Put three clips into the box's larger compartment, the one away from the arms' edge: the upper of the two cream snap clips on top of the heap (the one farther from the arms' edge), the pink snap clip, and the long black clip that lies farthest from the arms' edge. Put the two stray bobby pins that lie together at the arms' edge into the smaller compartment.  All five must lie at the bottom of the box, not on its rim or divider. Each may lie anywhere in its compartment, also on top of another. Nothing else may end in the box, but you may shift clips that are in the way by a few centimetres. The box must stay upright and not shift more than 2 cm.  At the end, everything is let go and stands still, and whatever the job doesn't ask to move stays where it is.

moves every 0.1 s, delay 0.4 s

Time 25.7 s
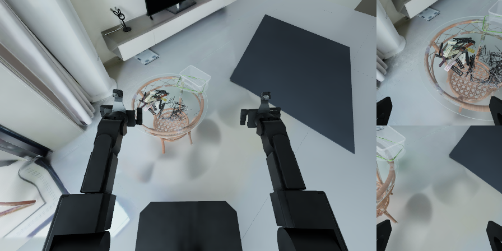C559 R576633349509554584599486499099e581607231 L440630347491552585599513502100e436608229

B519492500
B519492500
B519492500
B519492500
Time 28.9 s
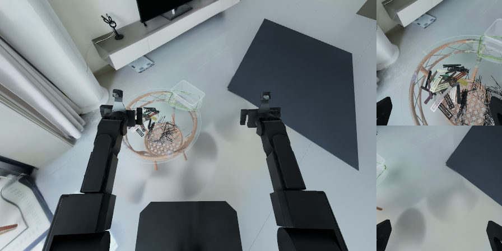C559 R576633349509554584599486499099e581607231 L440630347491552585599513502100e436608229

B519492500
B519492500
B519492500
B519492500
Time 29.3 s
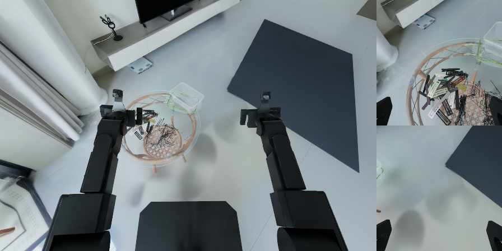C559 R576633349509554584599486499099e581607231 L440630347491552585599513502100e436608229

B519493500
B520493500
B520493500
B520492500
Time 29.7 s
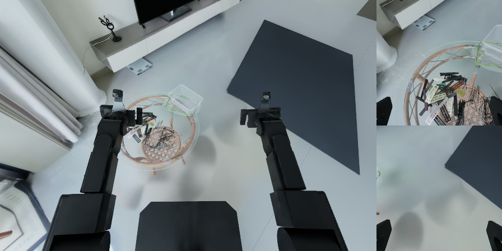C559 R576633349509554584599486499099e581607231 L440630347491552585599513502100e436608229

B520492500
B519492500
B519492500
B519492500
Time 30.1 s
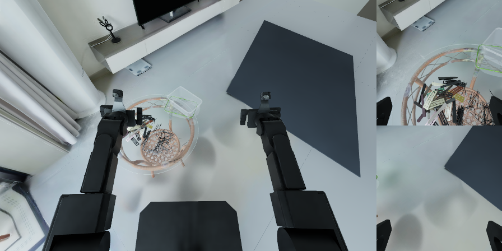C559 R576633349509554584599486499099e581607231 L440630347491552585599513502100e436608229

B519492500
B519492500
B519492500
B520492500
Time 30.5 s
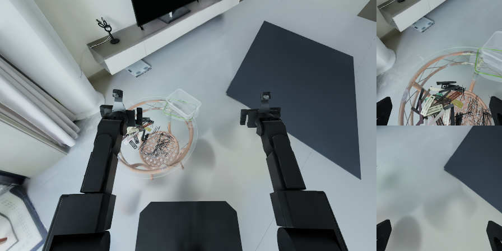C559 R576633349509554584599486499099e581607231 L440630347491552585599513502100e436608229

B520492500
B520493500
B519493500
B519493500
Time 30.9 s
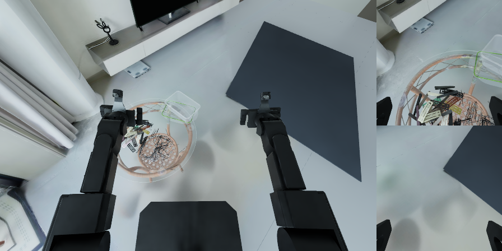C559 R576633349509554584599486499099e581607231 L440630347491552585599513502100e436608229

B519492500
B519492500
B519492500
B520492500
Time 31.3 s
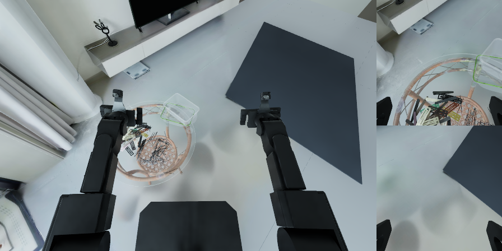C559 R576633349509554584599486499099e581607231 L440630347491552585599513502100e436608229

B520492500
B520492500
B519492500
B519492500
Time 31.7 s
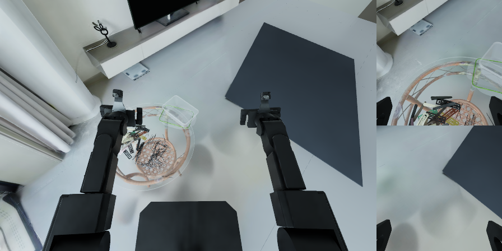C559 R576633349509554584599486499099e581607231 L440630347491552585599513502100e436608229

B519492500
B519492500
B519493499
B519493500
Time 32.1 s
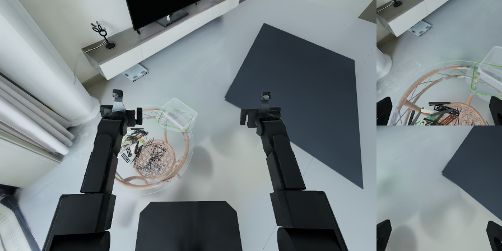C559 R576633349509554584599486499099e581607231 L440630347491552585599513502100e436608229

B519493500
B520492500
B520492500
B520492500
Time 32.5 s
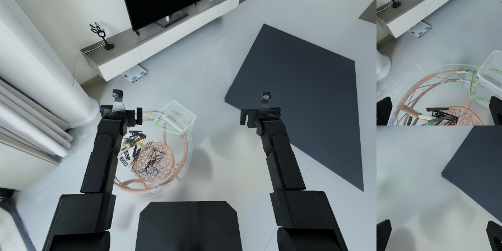C559 R576633349509554584599486499099e581607231 L440630347491552585599513502100e436608229

B520492500
B519492500
B519492500
B519492500
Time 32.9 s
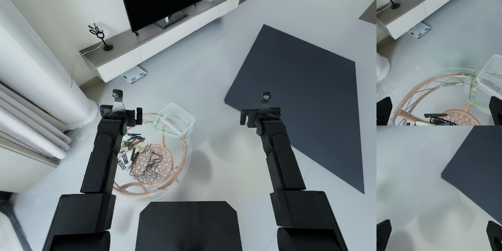C559 R576633349509554584599486499099e581607231 L440630347491552585599513502100e436608229

B519492500
B519492500
B519492500
B515494500
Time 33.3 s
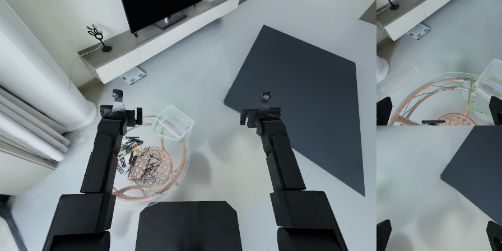C559 R576633349509554584599486499099e581607231 L440630347491552585599513502100e436608229

B510496500
B506497500
hold
hold
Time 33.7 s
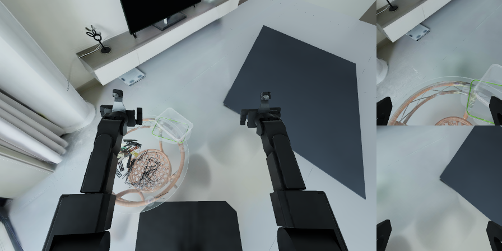C559 R576633349509554584599486499099e581607231 L440630347491552585599513502100e436608228

hold
hold
L495499496496501500500
L489499492491503501500
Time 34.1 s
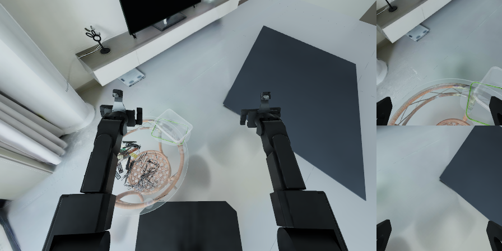C559 R576633349509554584599486499099e581607231 L440630347491552585599513502100e435607229

L477494486486505502486
L465490482482506504486
L459487481480506505482
L461486482479507504490
L462484485480507504483
L461485485480507505490
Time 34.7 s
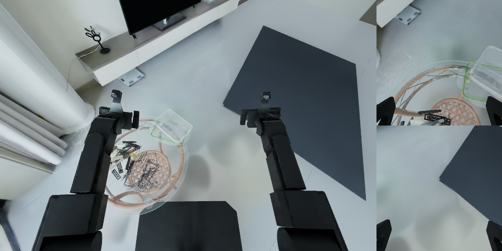C559 R576633349509554584599486499099e581607231 L435633340497571570599512491084e428605229

L461489483479507504483
L460492482478507504490
L460495481477506504484e458465516
L462495482478506504491e438440520
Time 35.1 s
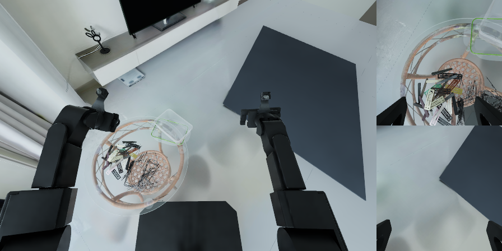C559 R576633349509554584599486499099e581607231 L423630330502590543596510475062e413598231

L468497485482506506490
L469498487485505508500
L491501495493501501500e484475511
L494502498497501503500
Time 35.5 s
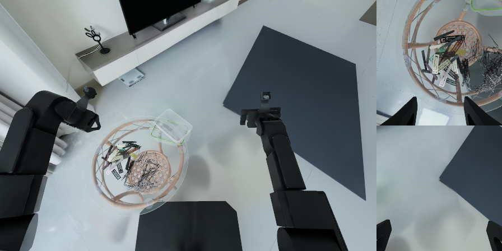C559 R576633349509554584599486499099e581607231 L413627321507599513593498463041e399586237

L495500500
L496500501
L497499501
L497498501
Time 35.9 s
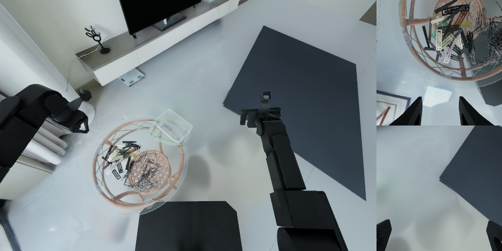C559 R576633349509554584599486499099e581607231 L406627318501600500591499459037e387572241

L497498501
L497498501
hold
hold
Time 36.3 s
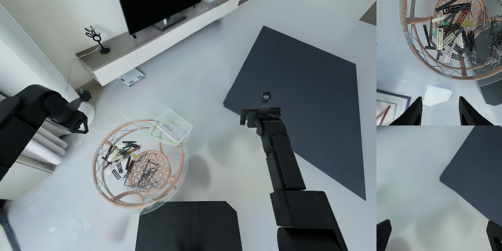C559 R576633349509554584599486499099e581607231 L406627318501600500591499460037e386572241

hold
R500507500e500507500 L500507500e500507500
R500514500e500514500 L500514500e500514500
R500521500e500521500 L500521500e500521500
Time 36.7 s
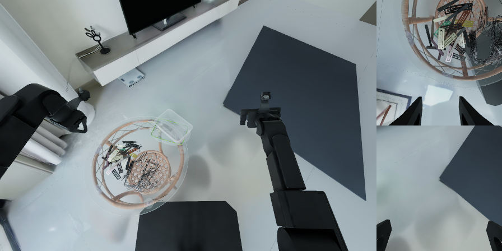C559 R576633349509554584599486499099e581608231 L405627318500600500592500460037e386572241

R500526500e500526500 L500527500e500527500
R500531500e500531500 L500531500e500531500
R500534500e500535500 L500535500e500535500
R500539499e500538500 L501538500e500538500
R501542499e501542500 L503540499e499541500
R500542499e501546500 L506541499e499545500
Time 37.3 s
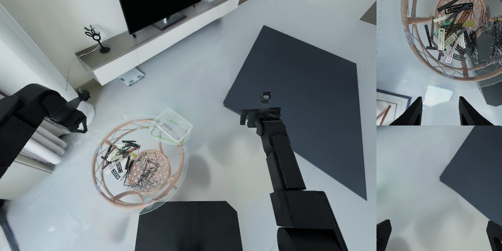C559 R576633349509554584599486499099e581607231 L405627318500600500592500460037e386571241

R500542499e501550500 L507542499e497547499
R500541499e502554500 L505543497e495548499
R501541499e503558500 L505544496e493550498
R501541500e504561500 L505544495e491552498
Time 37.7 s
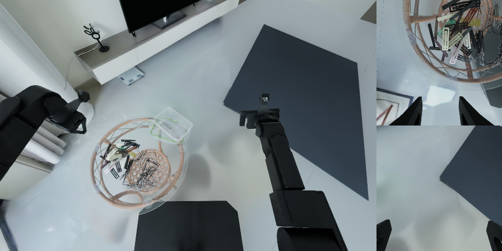C559 R576636349509554584599486499099e581607231 L403629319498600500591502459037e387572242

R501541500e505565500 L506545495e490553498
R500534500e506562500 L506538495e487548498
R500525501e506559500 L505531495e485542498
R500525502e507563500 L505533495e485545498
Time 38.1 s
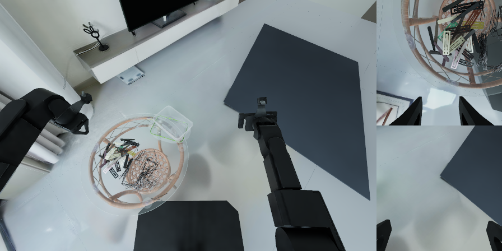C559 R576640349509554584599486499099e580608231 L403633319498600501591502459037e389575242

R500523503e507560500 L504531496e485543498
R501527502e507564500 L504535495e485546498
R501524503e507561500 L504531496e485543498
R500528502e507565500 L504535495e484547498
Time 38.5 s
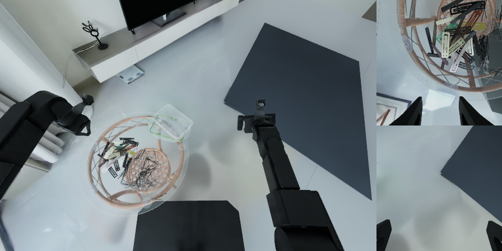C559 R576643348509555583599486499099e579608231 L404634319499600500592501460037e390576242

R500524503e507562500 L504532495e484544498
R500522502e507559500 L504529495e484541498
R500526502e507563500 L504533495e485545498
R500523502e507560500 L505531495e485543498
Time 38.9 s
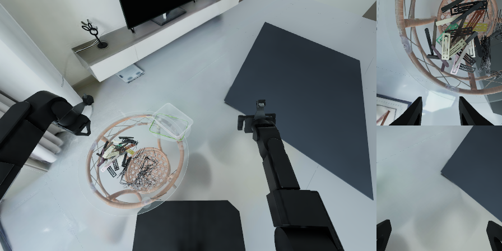C559 R576642348509555583599486499099e579608231 L404634319499600501592501460037e390576242

R500528502e507564500 L504534495e485546498
R500524502e507561500 L504531496e485543498
R500528502e507565500 L504535495e485547498
R500525502e507562500 L504532496e485544498
